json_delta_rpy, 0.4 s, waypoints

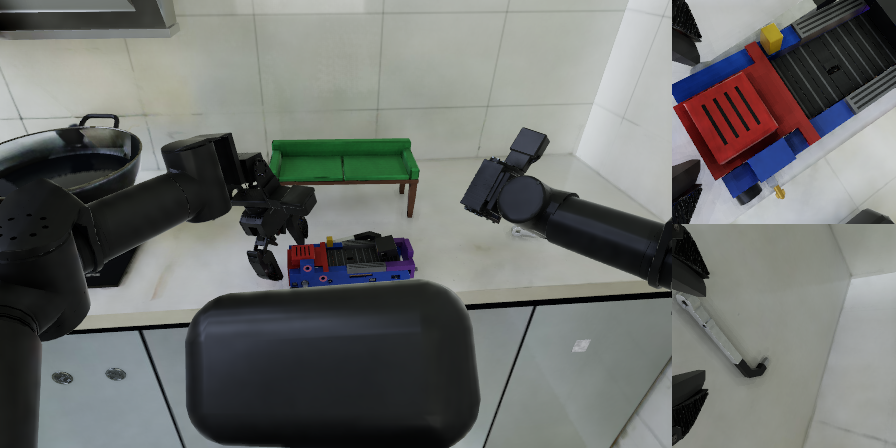R 652 -468 81, 44 -72 -54, -85 -53 1, 67. L 610 53 16, 8 -33 -94, -84 49 -25, 79. Camera -67 20 562, 83 -7 -55, -8 -100 0

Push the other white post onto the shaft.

{"right": {"position": {"x": 4.3, "y": -20.4, "z": -12.0}, "rotation": {"roll": 0.2, "pitch": -0.9, "yaw": -10.4}, "grip": 0.82}, "left": {"position": {"x": 0.4, "y": 0.0, "z": -0.8}, "rotation": {"roll": -0.2, "pitch": 0.0, "yaw": -0.1}, "grip": 0.97}}
